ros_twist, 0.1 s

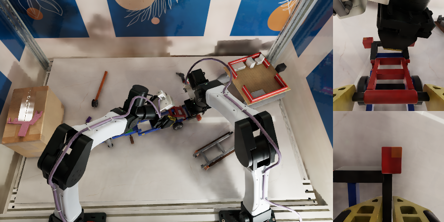R 436 -142 41, 23 9 -97, 36 -93 0, 8. L 399 -36 97, 29 -80 -53, -94 -34 -1, 67. Camera -37 -10 905, 48 -1 -88, -2 -100 0

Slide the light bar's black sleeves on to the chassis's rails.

right_twist: {linear: {x: 0.000, y: 0.000, z: 0.000}, angular: {x: 0.00, y: 0.00, z: 0.00}}
right_gripper: {position: 0.000}
left_twist: {linear: {x: 0.002, y: -0.002, z: 0.005}, angular: {x: -0.01, y: -0.02, z: 0.00}}
left_gripper: {position: 0.027}
